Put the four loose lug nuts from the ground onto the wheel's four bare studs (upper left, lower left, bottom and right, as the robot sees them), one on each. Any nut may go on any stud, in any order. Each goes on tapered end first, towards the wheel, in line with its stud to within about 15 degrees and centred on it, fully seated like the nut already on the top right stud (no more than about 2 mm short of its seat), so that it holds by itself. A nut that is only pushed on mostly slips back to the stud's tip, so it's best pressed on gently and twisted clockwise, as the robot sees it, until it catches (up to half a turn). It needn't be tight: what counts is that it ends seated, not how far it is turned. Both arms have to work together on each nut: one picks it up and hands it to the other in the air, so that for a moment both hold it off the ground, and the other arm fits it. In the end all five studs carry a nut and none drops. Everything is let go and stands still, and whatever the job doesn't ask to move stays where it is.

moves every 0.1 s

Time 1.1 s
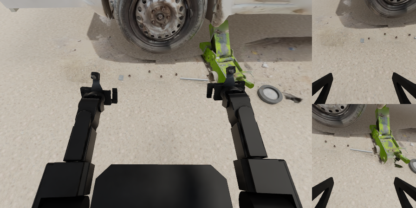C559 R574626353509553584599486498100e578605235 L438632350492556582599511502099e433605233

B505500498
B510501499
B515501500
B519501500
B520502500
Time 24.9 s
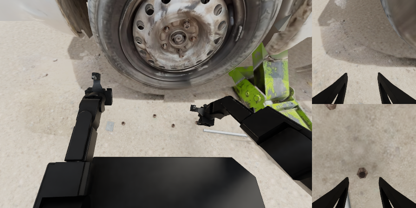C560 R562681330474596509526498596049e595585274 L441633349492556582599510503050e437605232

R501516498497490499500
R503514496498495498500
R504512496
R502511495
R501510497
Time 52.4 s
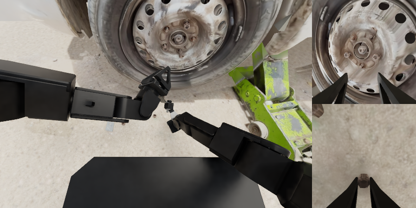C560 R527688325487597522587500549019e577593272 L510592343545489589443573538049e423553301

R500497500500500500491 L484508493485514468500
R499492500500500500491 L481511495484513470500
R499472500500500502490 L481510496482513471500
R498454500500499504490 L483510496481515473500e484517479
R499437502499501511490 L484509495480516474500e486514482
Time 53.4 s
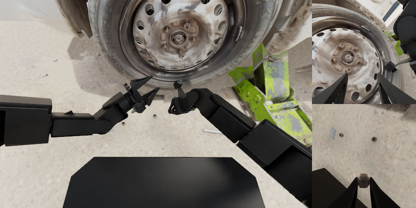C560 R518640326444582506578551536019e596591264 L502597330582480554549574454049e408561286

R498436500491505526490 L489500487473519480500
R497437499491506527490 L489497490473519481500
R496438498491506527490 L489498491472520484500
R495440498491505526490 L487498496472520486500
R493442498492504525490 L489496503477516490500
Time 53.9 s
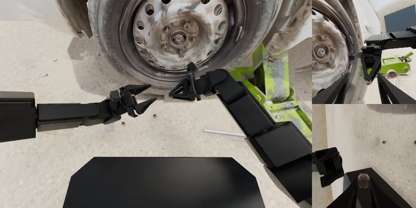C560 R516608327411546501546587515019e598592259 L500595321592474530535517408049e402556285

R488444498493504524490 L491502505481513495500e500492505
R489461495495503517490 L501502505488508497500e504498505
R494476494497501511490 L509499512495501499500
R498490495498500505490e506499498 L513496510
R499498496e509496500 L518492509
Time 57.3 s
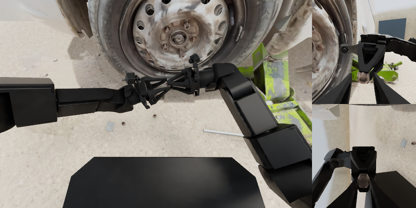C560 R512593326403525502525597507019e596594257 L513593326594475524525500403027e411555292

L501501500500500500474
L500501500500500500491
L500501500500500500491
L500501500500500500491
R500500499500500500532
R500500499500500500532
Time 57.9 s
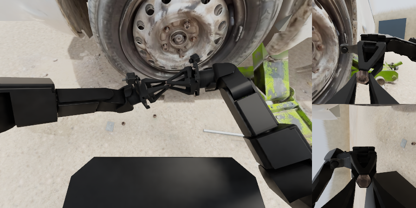C560 R512593326403525501525597507036e596594258 L513593327594475525525500403019e411555292

R502500500500500500523 L498501500
R503501501500500500505 L497501499
R518497506 L488502500501495501490
R533493510501501500500e525487501 L479503501501491502490
R536495511508504500500e527488494 L486495507501480504490
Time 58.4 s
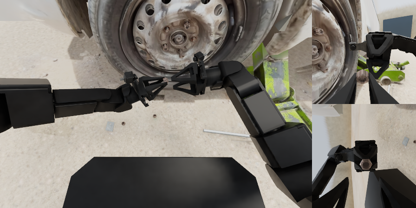C560 R516590325403523498523597508050e600592258 L511592329592475530532504405019e410555292

R532502509513505500500 L494490515502470506490
R516509498518505503500 L508477512502469505490
R509519490522506503500 L513474515502466507490
R508523484523506504500 L520470513502467508490e538526510
R508519488524506504500 L524473512499469509490e555517524
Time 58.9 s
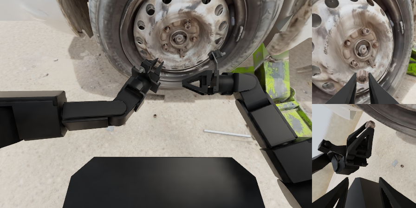C560 R524589324402515513520585549050e604593248 L506585346554489584583523450019e414564289

R508518490524506504500 L520476516496469510490
R506517490525506505500 L519478519496470515490
R504518489524506506500 L520478520498477515490
R504519489523506506500 L518482520500483515490e555469524
R506519490523507506500 L501501520498487510490
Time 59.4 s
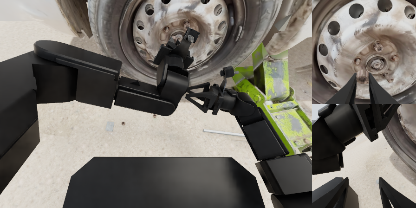C560 R527593317403497523519543588050e598598237 L516572355505503600592539494019e451550310

R506518491524507507500 L490513525497491506490
R505516492523507508500 L491501520502497502490e488518492
R506514494522507509500 L494503518e485524488
R506510497517507509500e483506491 L488510512498496499490
R510502496514505506500 L487509508499497501490
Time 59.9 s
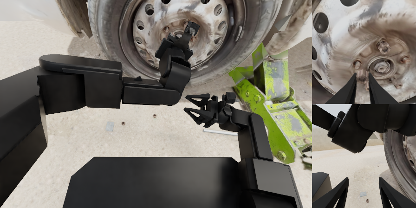C560 R527600312406476524523506597050e581605232 L516573363500503600591542498019e450555307

R508497496510503501500 L492505504e490516492
R504497497504502501500e518496494 L492505502e489518490
R501504496e518496494 L489511501497497499490
R501512491497498497500 L491509501
R499508494 L493504501
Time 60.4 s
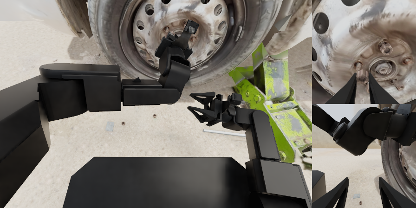C560 R530598313407474525526498597050e586604232 L515572364500503600591542499019e449559305

R498507495 L493504501
R500505497 L495504500
R500503499 L497504499
L500503499
L500502499
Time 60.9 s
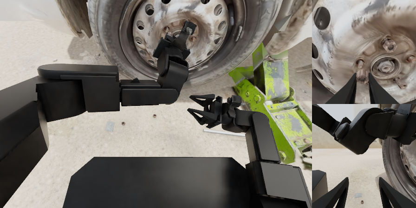C560 R530599311407474525525500597050e586604231 L514573365499504600591543499019e448559305

hold
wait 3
L497502501
L495503502501500500490
L493504503
L494505503e494514492
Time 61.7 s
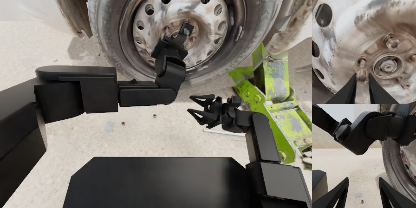C560 R530599311407474525526500597050e586604231 L512574365500502600590543499019e446560304

L497502501e496512493
L496503500
hold
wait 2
L500500502
L500500504
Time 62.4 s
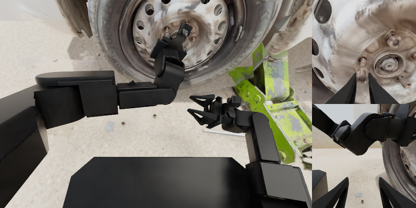C560 R530599311407474525526500597050e586604231 L511575365499503600590543500019e445563303

L500499505
L501500506
L501501507e501508496
L501501508e502508496
L500503504
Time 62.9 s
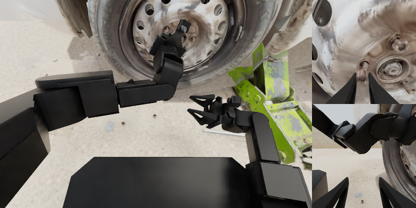C560 R530599311407474525526500597050e586604231 L511574368499502600590543500019e444564302

L501503505
L500501508
L498501508
L497501505
L500501502
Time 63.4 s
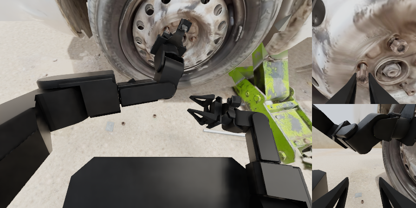C560 R530599311407474525526500597050e586604231 L512574370500503600590543499019e445564302

L500501502
L500501502
L500501502
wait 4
L500501502500500500504
L500501503
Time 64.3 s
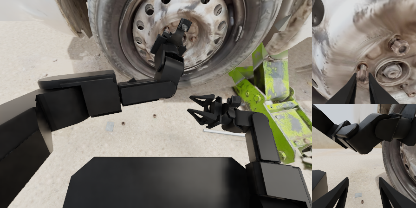C560 R530599311407474525526500597050e586604231 L512574371499503600590543500019e446564302

L500501504
L501501504
L500501505500501509500
L499502507500500517500
L499501507501500522500
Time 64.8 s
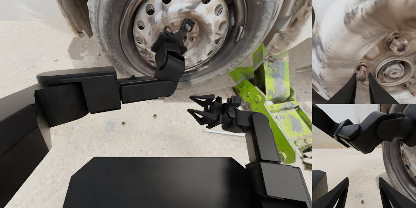C560 R530599311407474525525500597050e586604231 L512574371499503600585553499019e446561304

L497501506501500522500
L496501506501501522500
L496501505501500523500
L496501505501500523500
L496501504501500522500
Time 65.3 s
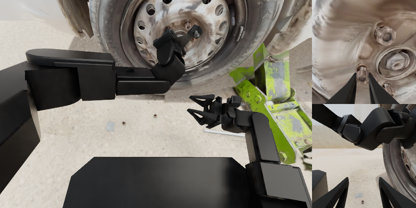C560 R530599311407474525526500597050e586604231 L513574372498503600561579499019e446551308

L496502504500500522500e495486505
L496501503500501521500e495487504
L496502503500501521500
L496502503501501522500
L496502503501500522500
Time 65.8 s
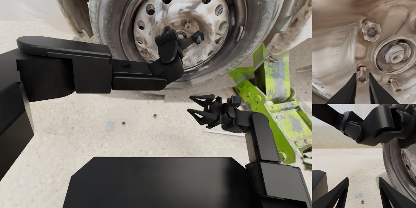C560 R530599311407474525526500597050e586604231 L513574372496503600536593498019e445546310

L500500500500500500500 B500500500
L500500500500500500500
L500497500500499508500
L500495500501501506500
L501492500
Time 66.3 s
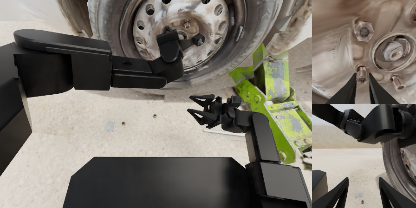C560 R530599311407474525526500597050e586604231 L512574372495504600531595498019e446544311

L501491500
L501492500
L501492501
L500493501
L500493501501501509500
L500493501501501517500
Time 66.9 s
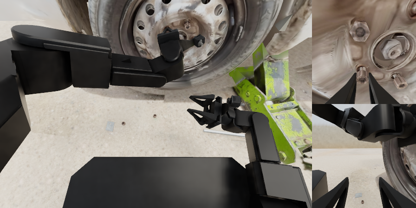C560 R530599311407474525526500597050e586604231 L512574372494505600525597497019e446542312

L500492501502501519500
L501493501502501518500
L501493497502501510500e497494501
L502493494501501503500e494502499
L501493495
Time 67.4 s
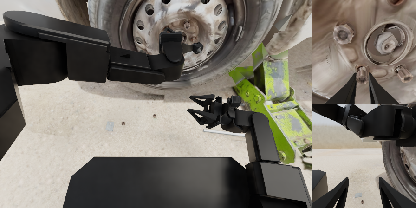C560 R530599311407474525526500597050e586604231 L512574372494503600500600497019e446537313

L501493495
L501493495501501497500
L502493495501501497500
L502494495
L502494495
L502493495
L502493495
L502494495
L502493495
L502493495
L502493495
L502493495
L502494495
L502493496501501498531
L502493497501501498531
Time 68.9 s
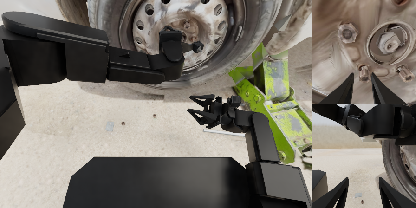C560 R530599311407474525525500597050e586604231 L512573372494503600502600497037e446537313

L502497497501501499521
L500502498
L500504484
L500505471e489515494
L499512459496503498500e481524490
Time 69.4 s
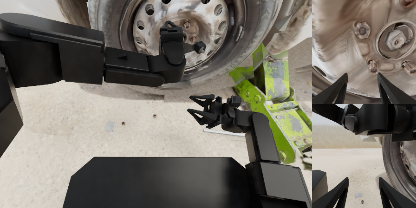C560 R530599311407474525526500597050e586604231 L512569367494498600501600502049e444537313

L494523453491502494500
L484537461487503491500
L478546471483504487500e463538475
L465559476478500486500e455544467
L459564476476498484500
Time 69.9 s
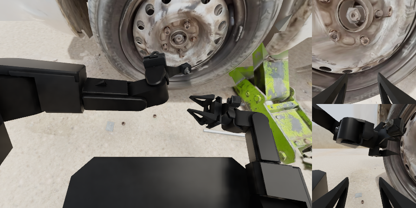C560 R530599311407474525526500597050e586604231 L501591351500529596523593472049e427554301

L463559477478498484500
L463557478477497484500
L463559477477496485500
L461558478478494487500
L462559478477493488500e472517466
